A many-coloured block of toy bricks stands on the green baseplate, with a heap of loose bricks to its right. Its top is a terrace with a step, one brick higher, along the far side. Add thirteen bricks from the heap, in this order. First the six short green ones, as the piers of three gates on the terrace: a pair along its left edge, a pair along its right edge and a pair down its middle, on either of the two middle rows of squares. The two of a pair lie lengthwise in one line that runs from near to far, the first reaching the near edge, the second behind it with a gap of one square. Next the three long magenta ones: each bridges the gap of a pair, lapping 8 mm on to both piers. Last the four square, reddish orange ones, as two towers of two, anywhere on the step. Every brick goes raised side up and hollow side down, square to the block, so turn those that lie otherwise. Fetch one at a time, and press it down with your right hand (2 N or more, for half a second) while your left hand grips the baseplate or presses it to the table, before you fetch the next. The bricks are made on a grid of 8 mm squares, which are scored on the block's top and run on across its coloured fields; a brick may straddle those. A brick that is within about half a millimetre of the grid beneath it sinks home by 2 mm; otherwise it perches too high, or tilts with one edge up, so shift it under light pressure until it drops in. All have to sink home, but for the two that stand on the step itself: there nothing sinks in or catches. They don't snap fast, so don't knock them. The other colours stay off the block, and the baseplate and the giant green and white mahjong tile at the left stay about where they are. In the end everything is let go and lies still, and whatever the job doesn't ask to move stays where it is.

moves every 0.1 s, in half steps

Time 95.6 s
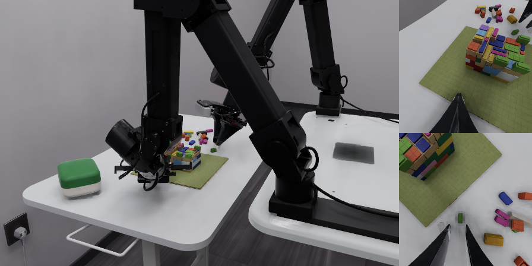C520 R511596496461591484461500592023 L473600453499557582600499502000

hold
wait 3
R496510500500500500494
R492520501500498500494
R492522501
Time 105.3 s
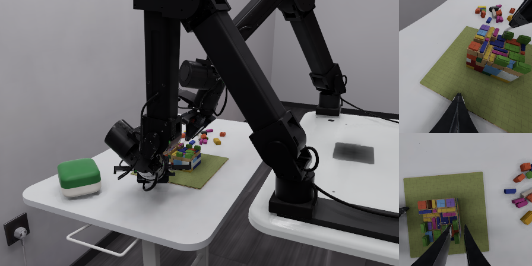C520 R492586479465592521552501585019 L473600453499557582600499502000

R521506571491584489500
R530518584489598487500
R534522586485606487500
R534520582481608489500
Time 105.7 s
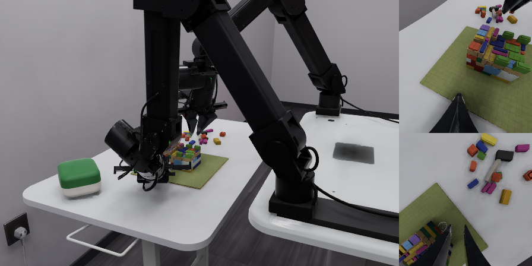C520 R496589494487595528592501539019 L473600453499557582600499502000

R534520580481608493500
R534520578482606495500
R534520578482606499500
R534520578482606501500
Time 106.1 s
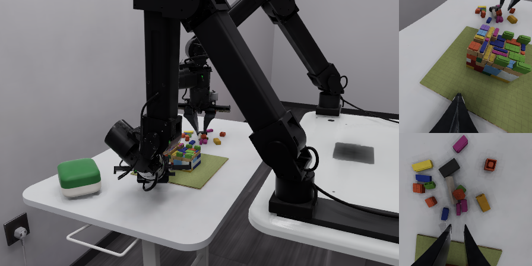C520 R501594510505598520596500472019 L473600453499557582600499502000

R529514570482600505500
R522510563485594509500
R517506547488572507500
R512504531492552505500
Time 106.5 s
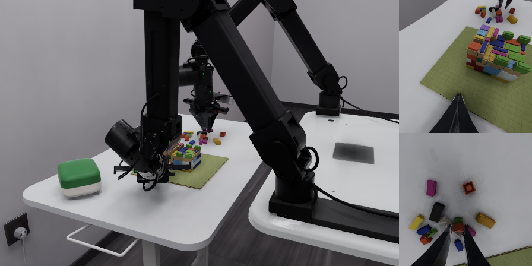C520 R504597522508599508568500427019 L473600453499557582600499502000

R507498512496526502500
R506496502498510500500
R506494496
R506494496
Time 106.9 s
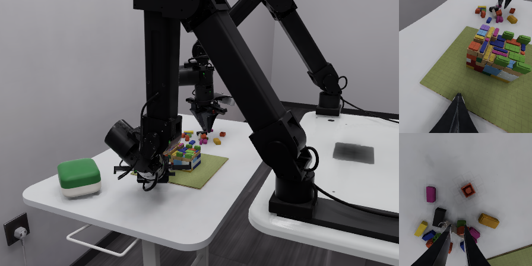C520 R504597523508599507563501422019 L473600453499557582600499502000

R506494498
R506494498
R508494497
R506498498
hold
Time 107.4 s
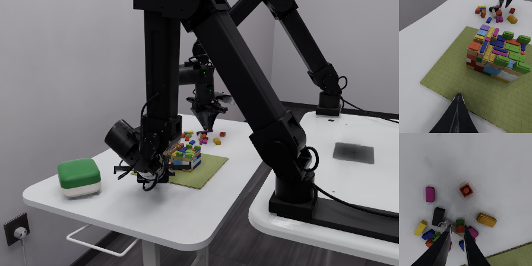C520 R505596522508599506562500422019 L473600453499557582600499502000

hold
hold
R502502500487502515500
R500506500476502532500
R490506501465500549500
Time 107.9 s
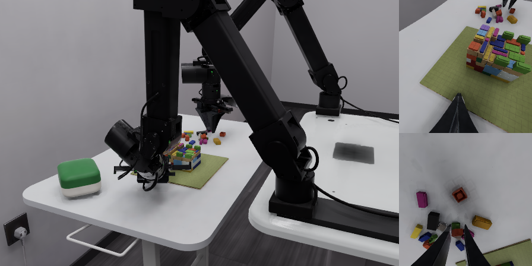C520 R508597522498600496561498421019 L473600453499557582600499502000

R482506499462498557500
R480504497465498551500
R476500498473498544500
R478498498486496529500
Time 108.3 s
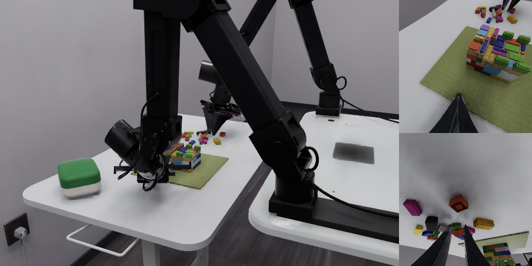C520 R507599522472593477560498420019 L473600453499557582600499502000

R482496497495496514500
R484504497499498508500
R486512497
R486516495
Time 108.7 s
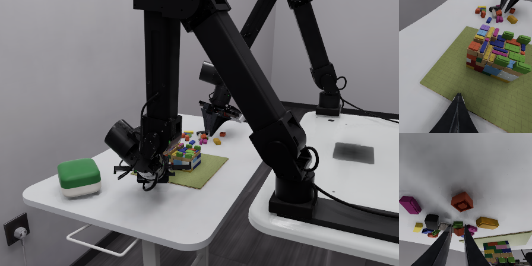C520 R505600522468592476561500421019 L473600453499557582600499502000

R490516495
R490510497
R490506499
R492502501
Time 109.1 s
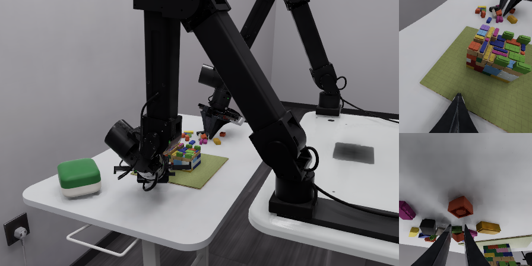C520 R505602521469592475561500421019 L473600453499557582600499502000

R492502501
R494500500
R494500500
R496500500
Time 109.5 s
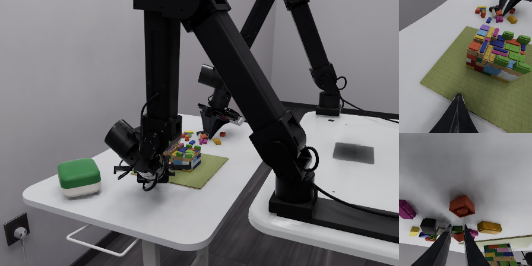C520 R505602521468591475561500421019 L473600453499557582600499502000

R496502500
R498500500
hold
hold
hold
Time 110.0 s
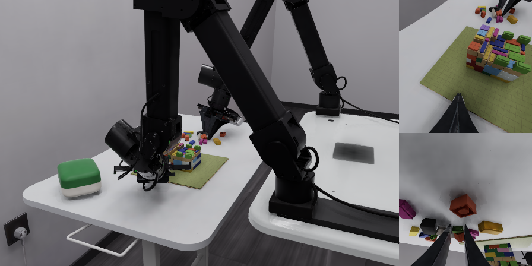C520 R504602521468591475561500421019 L473600453499557582600499502000

R500500500500500500490
R500500500500500500490
R500500500500500500495
hold
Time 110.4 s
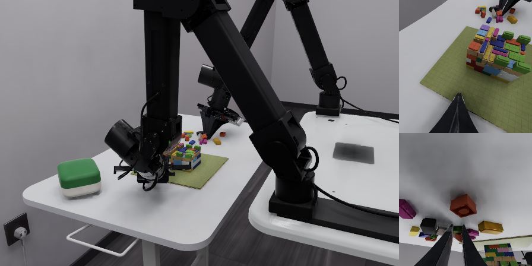C520 R504602521467591475561500421014 L473600453499557582600499502000

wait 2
R502500502500500500506
R506498504
R506498504
R506500504
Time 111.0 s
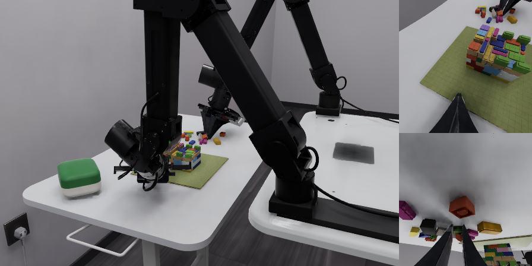C520 R505602521468591475561500421014 L473600453499557582600499502000

R504492502
R504484502
R502476502
R502472502
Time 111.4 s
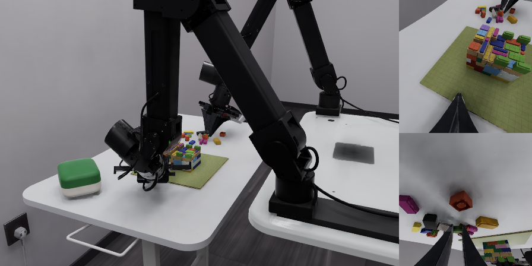C520 R505599521468591475561500421014 L473600453499557582600499502000

R502470500504498498500
R502468500504496496500
R510476493513488485500
R517484487522480474500
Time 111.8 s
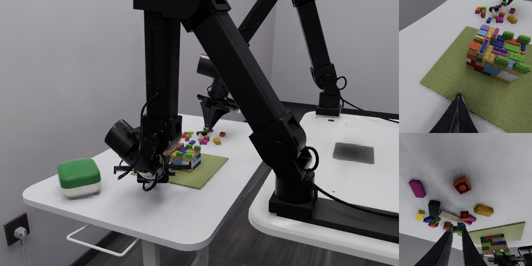C520 R505594520473594477564500424014 L473600453499557582600499502000

R529494478537470461500
R538504475547464453500
R546508473557460450500
R548506477561460454500
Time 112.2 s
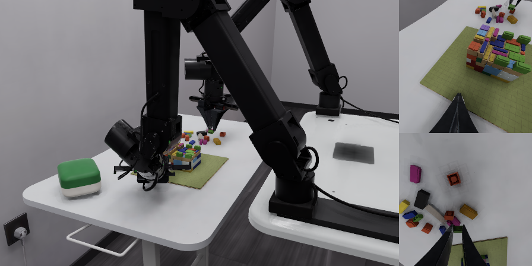C520 R509593513501600503581501441014 L473600453499557582600499502000

R549504481565458457500
R545502483567460461500
R543502483572460467500
R543500483574460473500
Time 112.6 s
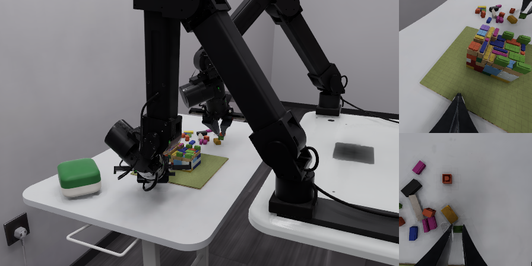C520 R516595507516588545594500467014 L473600453499557582600499502000

R541500485577460479500
R537498485577460485500
R529498490567466489500
R522498492558470494500
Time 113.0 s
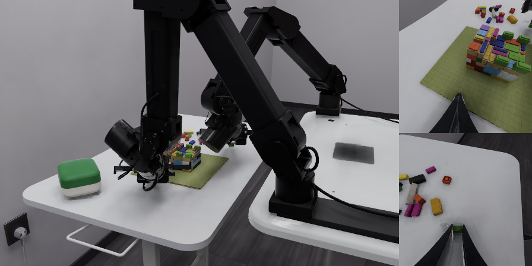C520 R523598502508560580600499491014 L473600453499557582600499502000

R512498499540480499500
R506500506526488500500
R500502506514494501500
R498504506510496499500
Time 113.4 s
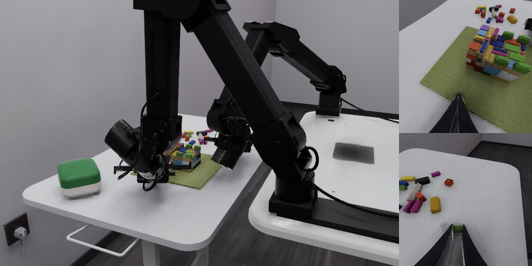C520 R524600501502549587600500497014 L473600453499557582600499502000

R498504506506496498500
R500506504
R500506504
R500506502
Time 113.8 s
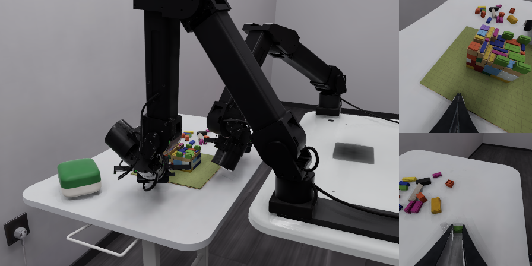C520 R524600502502547588600500498014 L473600453499557582600499502000

R500506502
R500506502
R500506502
R502506502
R502506502
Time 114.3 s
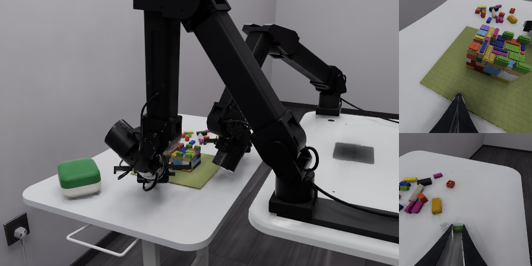C520 R524600502501546589600500499014 L473600453499557582600499502000

R502506500
R502506498
R502504498
R502504498
R500504498
R500504500
hold
R500504498
R500504498
R500504498498502502514
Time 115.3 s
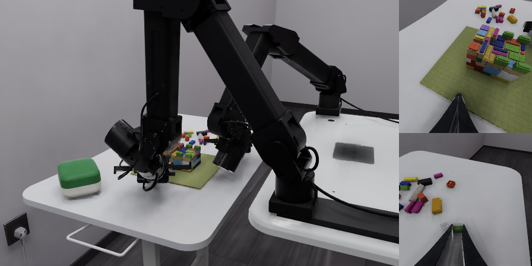C520 R524600502501547588600500499017 L473600453499557582600499502000

R500504498498502502509
R500494502
R498490502
R498490502
R500490502
R500486502
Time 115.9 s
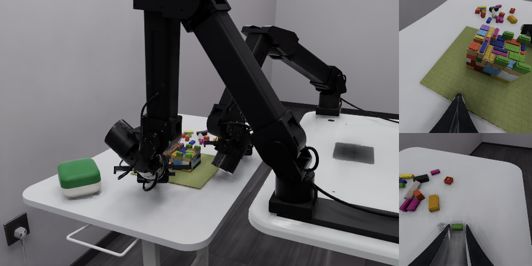C520 R524602502502548588600500498023 L473600453499557582600499502000

R500480500
R500476498500496500500
R500474496498492500500
R498478494492472499500
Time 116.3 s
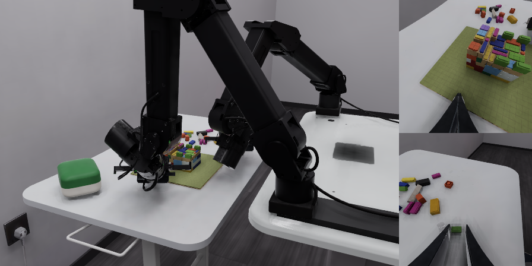C520 R525598502500549587600499501023 L473600453499557582600499502000

R496484494484452499500
R491492493474428496500
R487498491468410494500
R481500487465398488500
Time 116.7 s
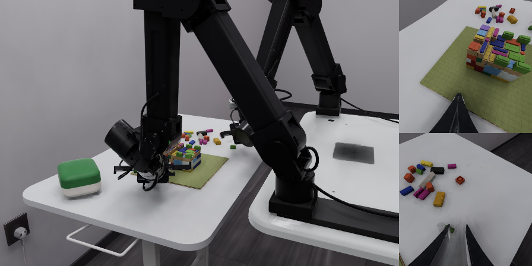C520 R527597504468565569590498544023 L473600453499557582600499502000

R477498484467394484500
R477496480470392476500
R479496479476392472500
R481494481484396471500
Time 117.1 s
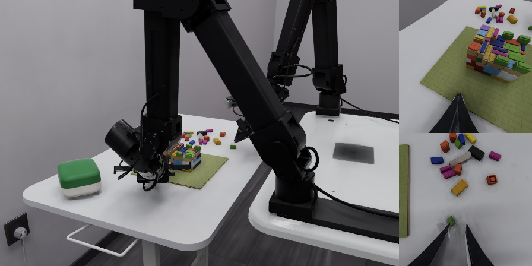C520 R526597504451583527547499588023 L473600453499557582600499502000

R485494483490400473500
R491496485494422478500
R495496486497442484500
R495496490499468492500
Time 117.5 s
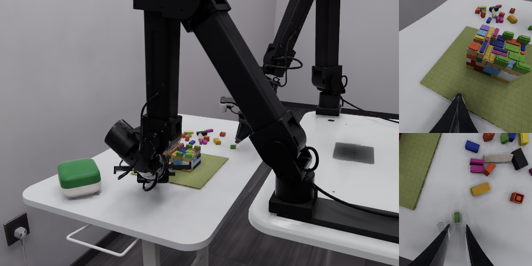C520 R526597503459591503506499600023 L473600453499557582600499502000

R493494490500484500500
R491494493498494504500
R491494493
R491494493
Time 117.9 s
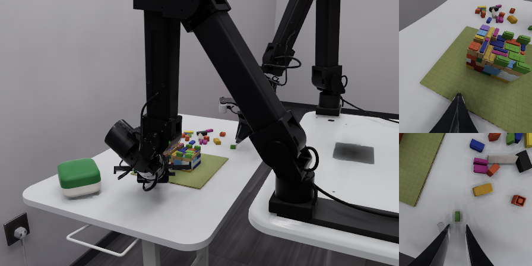C520 R526597503459591502502499600023 L473600453499557582600499502000

R490494495
R492496495
R494498496
hold
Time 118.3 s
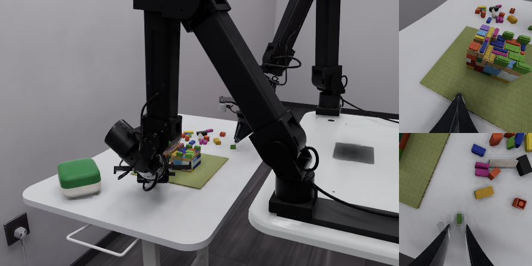C520 R525596502458591500501500600023 L473600453499557582600499502000

hold
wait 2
R496510500500498500493
R494522500500496500493
R492520501
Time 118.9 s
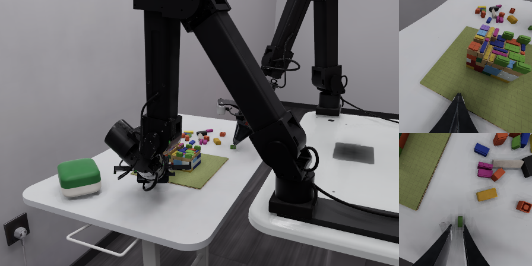C520 R524599501458591499499500600017 L473600453499557582600499502000

R494516502
R496512502
R498510500
R498506500
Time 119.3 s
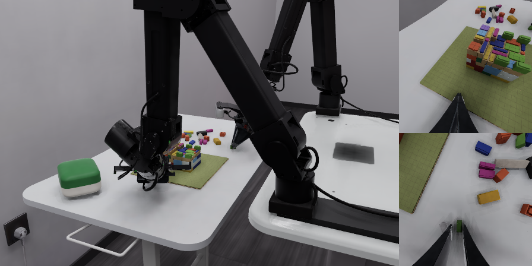C520 R523601502457590499499500600017 L473600453499557582600499502000

R498504500
R500504502
hold
hold
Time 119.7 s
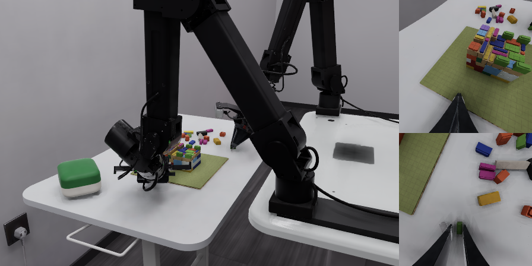C520 R523601501457590499499500600017 L473600453499557582600499502000

R502502502
hold
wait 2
R502502500502500498489
R502502500502500500489
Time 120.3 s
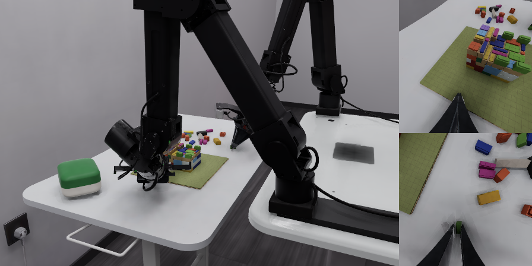C520 R523601502458591499499500600009 L473600453499557582600499502000

R500500502500500500495
hold
hold
hold
R500494498
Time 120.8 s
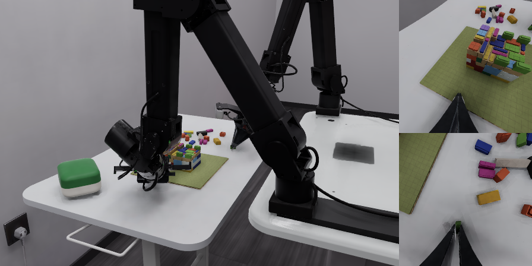C520 R523601502458591499499500600006 L473600453499557582600499502000

R500490500
R498484496
R493480492500504500500
R478470475500510500500
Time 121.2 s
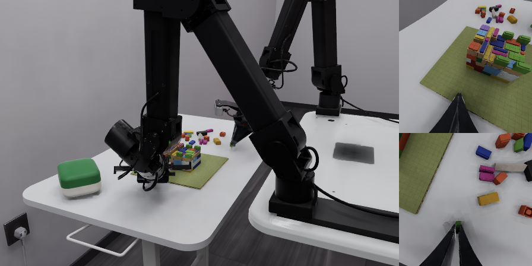C520 R522598500458591500500500600006 L473600453499557582600499502000

R465462460500516500500
R448452440500524500500
R443450430500530498500
R437448424500536498500
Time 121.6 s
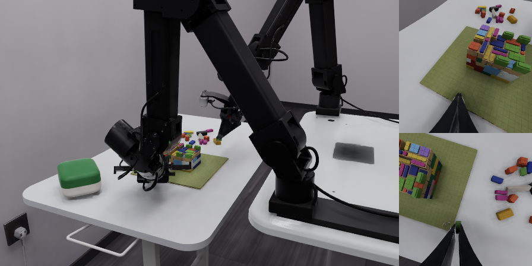C520 R510588487457590504512501599006 L473600453499557582600499502000

R437452424502538498500
R441468430502536498500
R445482434502534498500
R459502453504528498500
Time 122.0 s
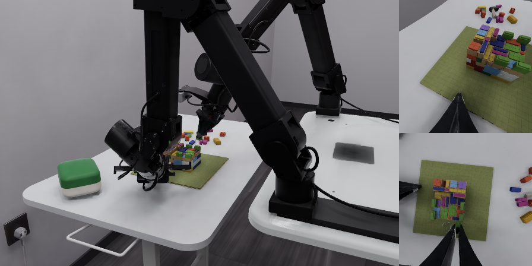C520 R498583471459590512532501595006 L473600453499557582600499502000

R470512468504520498500
R485518489504512498500
R494516500502508500500
R498512502
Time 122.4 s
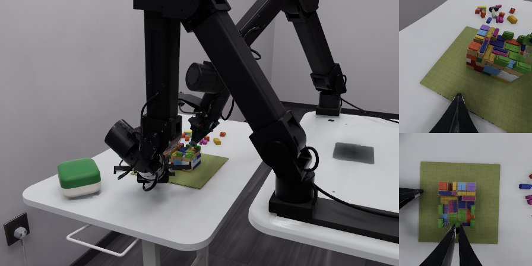C520 R495587468461591516538500593006 L473600453499557582600499502000

R496510502
R496508502
R498506502
R498504504
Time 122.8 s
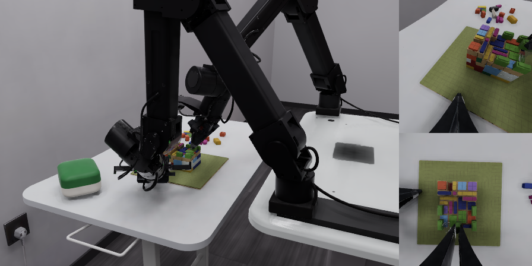C520 R495588468461591516538500593006 L473600453499557582600499502000

R498500504
hold
R498498504
R498498504
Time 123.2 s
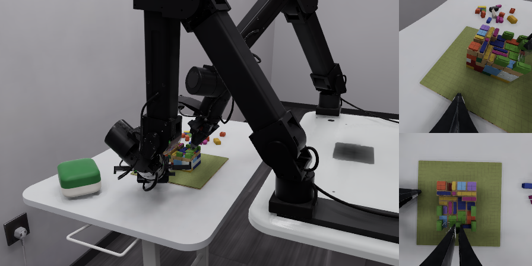C520 R495588468461591516538500592006 L473600453499557582600499502000

hold
hold
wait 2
R502506500 L500506500
R504512498 L502514500
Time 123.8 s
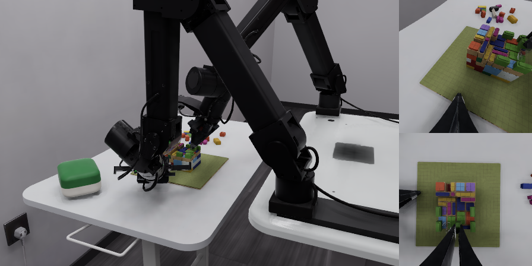C520 R495589469461590517539500592006 L473601453499557582600499502000

R504512498 L504518496498498500500
R502510498 L504518494496498498500
R498506498 L505522490492496495500
R498506498 L507528485487494493500
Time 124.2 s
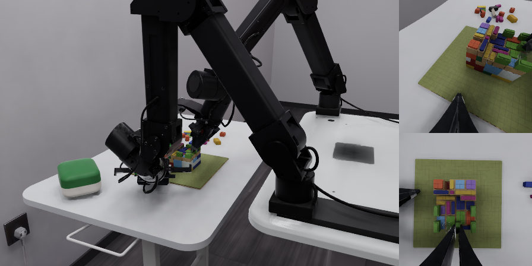C520 R495590468461590517539500592006 L473601453499556583600499502000

R502510500500498498500 L507528485487494493500
R506516502500498494500 L507526485487494493500
R512520503501498492500 L509526485490496495500
R520526505501498488500 L509526485488496495500
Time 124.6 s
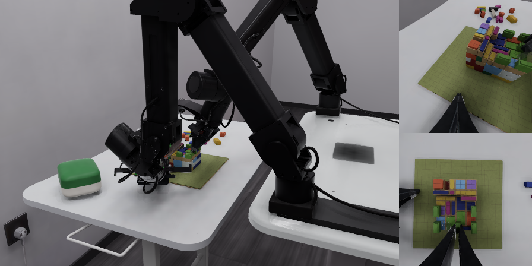C520 R495591468461590517539500592006 L473601453499555583600499502000

R518524505501498488500 L507526485488496495500
R518524503499498488500 L509526485487494493500
R518524503499498490500 L507524485488494495500
R518522503499498490500 L507524485488496495500
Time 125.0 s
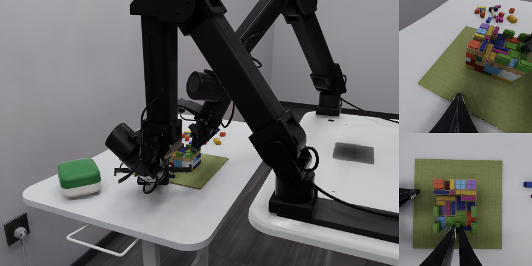C520 R495591468460590517539499592006 L473601453499555583600499502000

R518522503499498488500 L503516492492496497500
R518524501499498488500 L502506496496498498500
R512514499497498492500 L500500498496498500500
R502504498498498498500 L500494498498500500500
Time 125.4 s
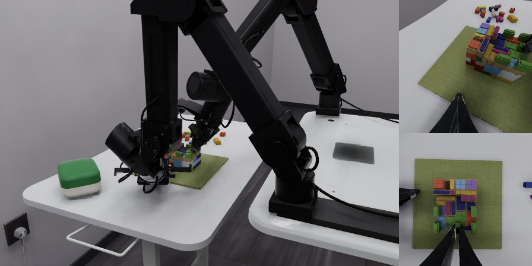C520 R495591468460590518539499592006 L473601453499556583600499502000

R500500498 L500494498
R498498496498500500500 L500492498
L498492498
L496492500
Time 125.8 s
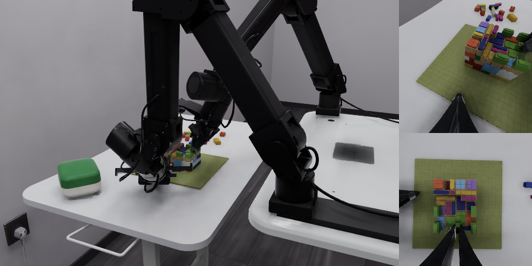C520 R495591468461590518539499592006 L474601453499557582600498502000

L496492502
L496492502
L494492502
L494492502
L496494502
L496494502
